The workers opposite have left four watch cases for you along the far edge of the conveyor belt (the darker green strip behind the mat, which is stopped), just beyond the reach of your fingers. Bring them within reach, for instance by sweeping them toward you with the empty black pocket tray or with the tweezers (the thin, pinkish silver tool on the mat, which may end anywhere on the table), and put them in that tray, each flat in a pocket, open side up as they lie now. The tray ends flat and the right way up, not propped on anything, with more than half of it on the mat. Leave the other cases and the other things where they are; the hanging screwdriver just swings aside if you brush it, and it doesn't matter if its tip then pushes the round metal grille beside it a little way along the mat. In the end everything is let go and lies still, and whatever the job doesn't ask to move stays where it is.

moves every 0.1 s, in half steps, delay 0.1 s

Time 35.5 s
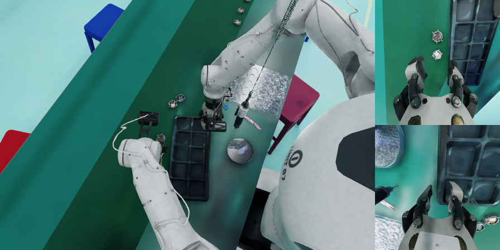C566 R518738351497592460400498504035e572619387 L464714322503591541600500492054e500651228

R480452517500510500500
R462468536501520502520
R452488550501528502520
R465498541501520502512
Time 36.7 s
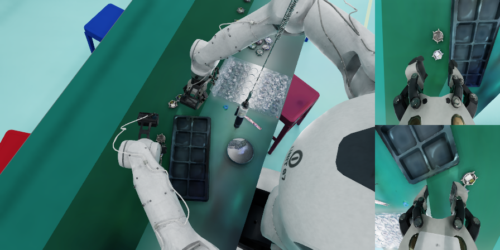C566 R497732374480591465413500550054e568619385 L464717323503591541600501492054e500651228

R463500545502524499500 L504538498
R479500525500514500500 L504522498
R484500517500510500500 L504522498
R481500519500512500500 L503526501
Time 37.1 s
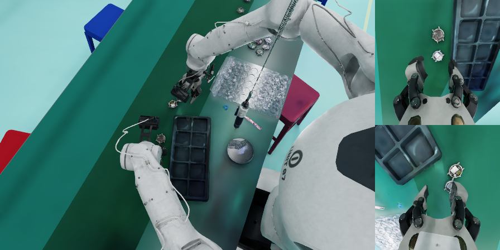C566 R492732381476592468420500560054e565621383 L464722322503591541600501492054e501652229

R479498520500512500500 L504528498
R484500517500510500500 L504522500
R488500516500508500500 L503518501
R490500512500506500500 L503516501
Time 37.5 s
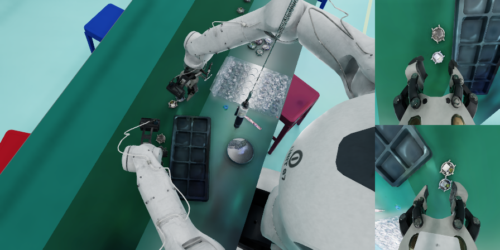C566 R489732385474592470425500566054e563623382 L464727322503591541600500492054e501652231

R490500510500506500500 L502514499499500498500
R490500510498506501500 L501512502
R490498510498506501500 L499512503
R492498506e487496493 L501508502
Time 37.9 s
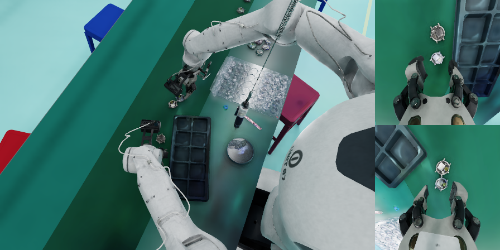C566 R487732387472592471427500569054e562624381 L464730322504591541600500492054e502651232

R495500503e489494497
R498498505
R497496504
R496498502
